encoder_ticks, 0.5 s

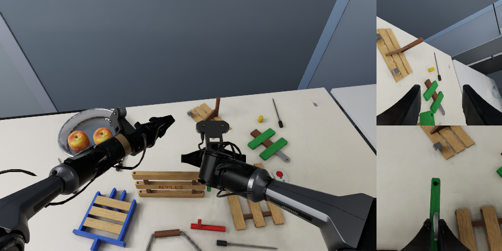R joints 49 102 -72 -41 53 75, 382 -96 159, 64 -7 -77, -11 -99 0, 3. L joints -14 107 -63 51 -34 -100, 454 25 227, 67 -71 -22, -23 -48 85, 42. Camera 0 7 746, 65 -7 -76, -10 -99 0
2609,3205,1227,1579,2652,2898,3,1890,3265,1329,2625,1658,910,42

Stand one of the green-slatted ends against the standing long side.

2609,3212,1259,1558,2628,2930,0,1890,3265,1329,2625,1658,910,42
